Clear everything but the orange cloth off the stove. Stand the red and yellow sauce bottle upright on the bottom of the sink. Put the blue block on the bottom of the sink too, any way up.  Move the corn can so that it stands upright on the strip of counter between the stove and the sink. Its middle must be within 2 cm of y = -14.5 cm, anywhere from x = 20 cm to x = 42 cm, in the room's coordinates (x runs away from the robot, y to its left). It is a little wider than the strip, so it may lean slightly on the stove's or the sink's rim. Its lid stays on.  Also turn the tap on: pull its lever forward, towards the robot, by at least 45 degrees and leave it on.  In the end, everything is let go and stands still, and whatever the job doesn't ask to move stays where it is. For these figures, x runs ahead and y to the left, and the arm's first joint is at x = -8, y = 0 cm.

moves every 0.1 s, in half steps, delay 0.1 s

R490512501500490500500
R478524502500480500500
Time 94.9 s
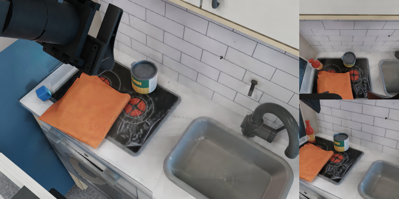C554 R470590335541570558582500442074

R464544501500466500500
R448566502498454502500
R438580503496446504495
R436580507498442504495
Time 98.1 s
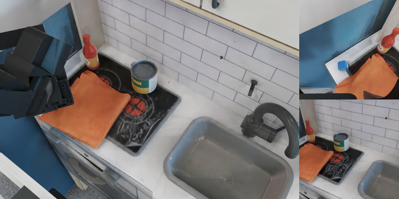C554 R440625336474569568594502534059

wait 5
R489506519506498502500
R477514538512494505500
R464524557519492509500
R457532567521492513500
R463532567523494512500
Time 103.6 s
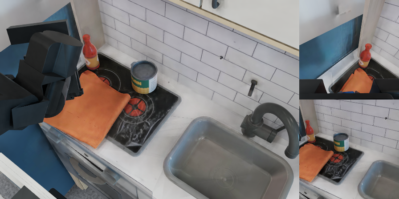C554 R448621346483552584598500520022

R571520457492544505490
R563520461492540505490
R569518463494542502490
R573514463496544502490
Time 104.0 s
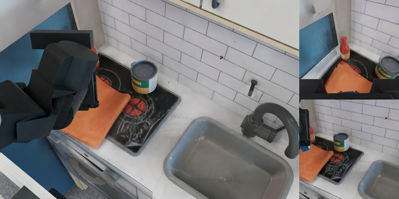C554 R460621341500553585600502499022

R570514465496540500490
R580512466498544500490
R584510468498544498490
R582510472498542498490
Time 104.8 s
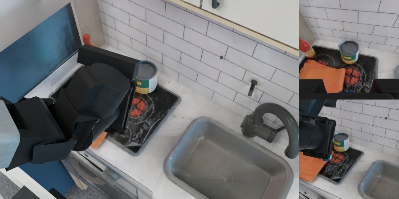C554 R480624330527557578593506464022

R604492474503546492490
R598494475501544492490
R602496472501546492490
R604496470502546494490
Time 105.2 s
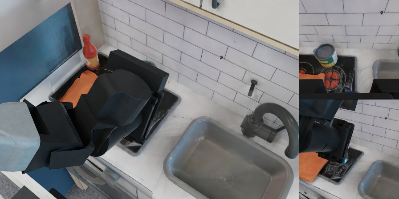C554 R492624325541557572585505448022

R598496473502544494490
R602496468502546494490
R602496466502546494490
R596498469502544494490
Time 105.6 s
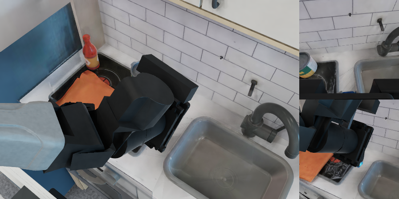C554 R504625321553557563574505433022

R600498465501546492490
R602500464502548494490
R596500465502546494490
R598498463502548494490
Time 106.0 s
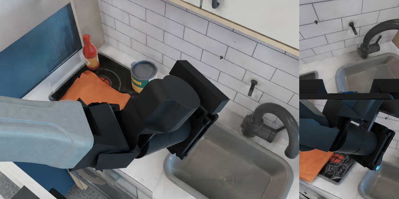C554 R515625317562557554563505422022

R599500459502548494490
R594500463502546494490
R593514459502548494490
R591526459500550494490
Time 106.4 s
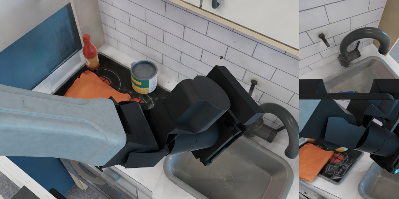C554 R529625312572557539545504411022

R582528464500546496490
R570546467500544496490
R560560472502542494490
R552566476501538492490
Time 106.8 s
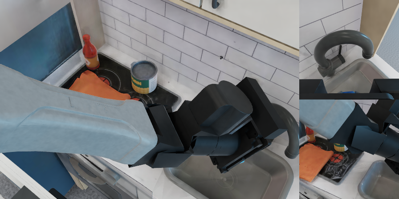C554 R539631308577558526529504404022

R541570481501532492490
R533558488501526490490
R529546492503522488490
R524542494503520488490
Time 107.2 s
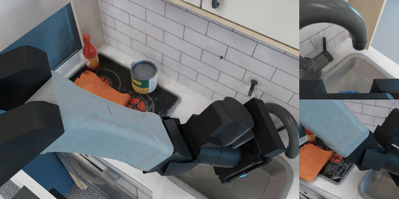C554 R543642306579559517518503402022

R518536495501518490490
R514536495501516492490
R508534495502514494490
R506536498502512496490
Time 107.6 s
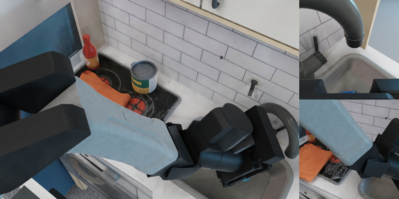C554 R545646305581557513513504401022

R504536498500512496490
R502536498500512496490
R502536498500512496490
R500532500500510496490
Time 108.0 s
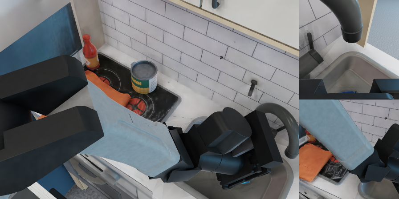C554 R546649305582557511511504401022

R500528500500510496490
R498522500500508498490
R498520500500508498490
R498520500500508498490
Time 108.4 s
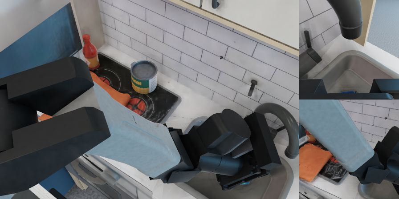C554 R546650305582556511510504401022

R498520500500508498490
R496518500500506498490
R496512498
R496506496
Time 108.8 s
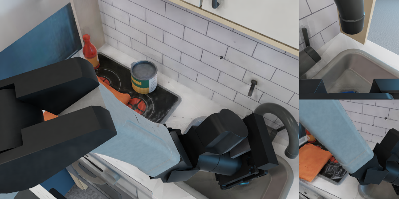C554 R546652305583556509508504400022

R498504496
R498504498
R498506498
R496506498
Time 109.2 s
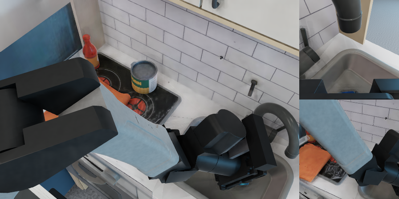C554 R546652305583555508507504400022

R496504498
hold
hold
hold
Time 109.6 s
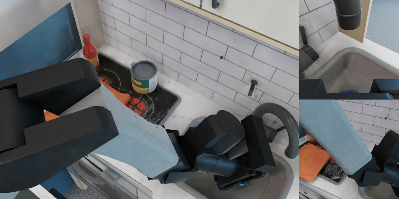C554 R546652305583555508507504400022

R500500500498500502520
R500500500500500502520
R500500500498498502516
hold
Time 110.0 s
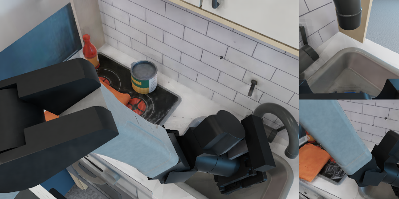C554 R546652305583555508507504400043

hold
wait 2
R494474500
R486446501
R480404501502496496500
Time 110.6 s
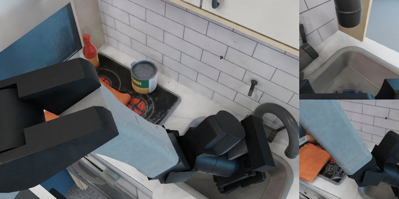C554 R545653304582557507507503400041

R480360503503494488500
R485354511508484475495
R485380515510474469495
R485428519508466467494
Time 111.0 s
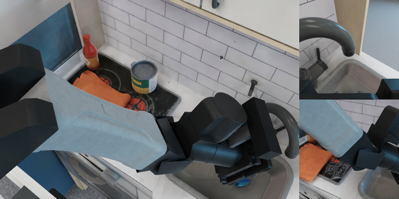C554 R543635304586551510509504400035

R494452523509462463500
R508448525511460457493
R522432526516460447500
R528426532518458443493
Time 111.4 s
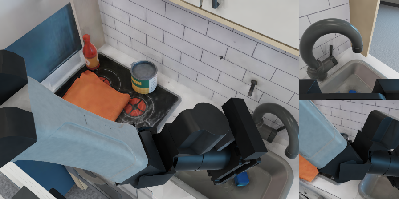C554 R540634306587542525525506403027

R527434534518458441500
R525450538516458445493
R525456540514460445500
R531456542514468449500
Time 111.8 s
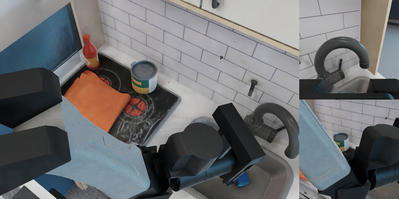C554 R544630309588521542542506409019

R535452540513474453500
R539444537513482455500
R536434529511486459500
R530440524511490465500
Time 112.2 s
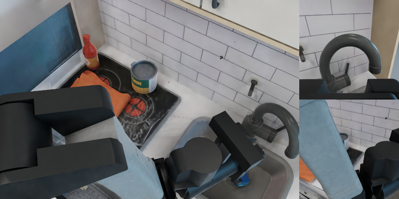C554 R548632313585507552551504414019

R524452520510492473500
R521462518508494477500
R517470517507496481500
R517470517507496481500
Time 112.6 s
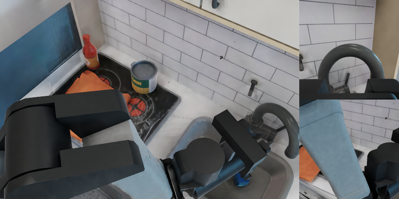C554 R552630315585499553553502415019

R517472517509496483500
R515470515507496483500
R509472513507496485500
R503470512507496487500
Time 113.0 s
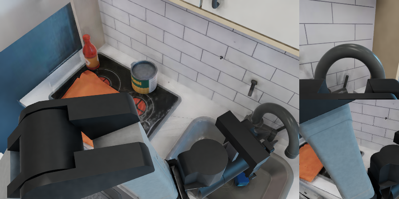C554 R554630316585496553553501415019

R503470510505496490500
R503472510505496490500
R503472510505496490500
R501474510505496490500
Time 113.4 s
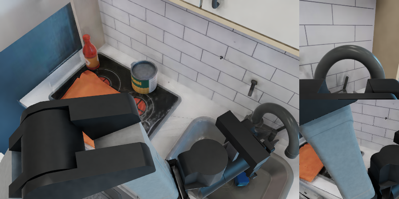C554 R555629316585494553553501415019

R499482508504496494500
R496492506
R498500504
R498502504
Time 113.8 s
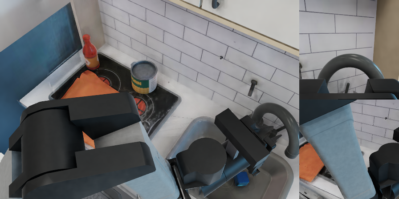C554 R555626317584490554554500416019

hold
hold
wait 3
R510504503
R519504511502502498500
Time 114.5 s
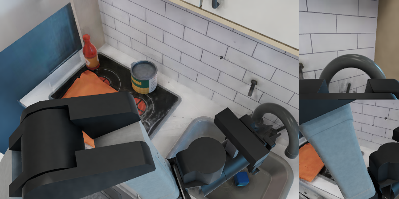C554 R555626317583490555555500416019

R519506509
R517510509
R517508507
R519502507502502500500
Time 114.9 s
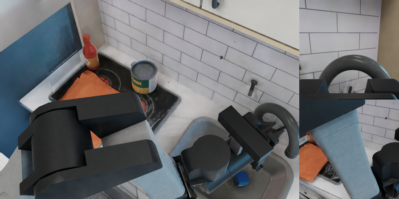C554 R557627319582488555556500417019

R514506503
R512512503
R514514503
R516512505500504502500
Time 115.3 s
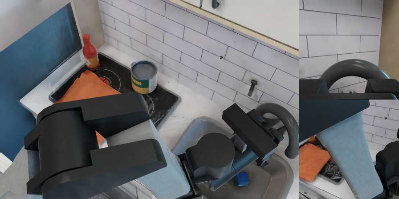C554 R559626321582486556556500417019

R514512503
R508518499500504506500
R506516496498504506500
R506514494498506506500
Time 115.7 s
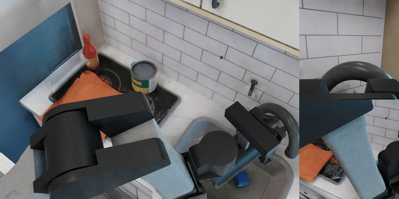C554 R561626322581484556557499418019

R506514494498506506500
R506514494498504506500
R506514494498506506500
R506514494498504506500
R504512494500504504500
R502508496
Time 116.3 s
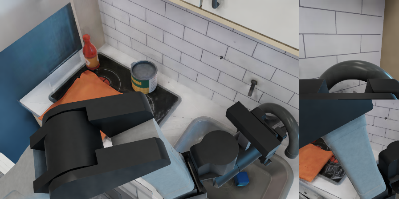C554 R561626322582486555556500417019

R502504496
hold
hold
hold
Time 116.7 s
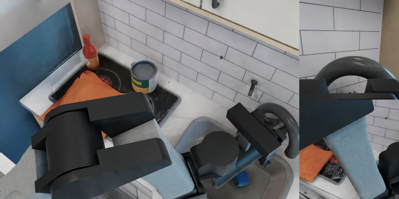C554 R561627322583486554555500416019

R500498500500500500495
R500498500500500500495
R500498500500500500494
R498498502500498500495
R498498502500498500495
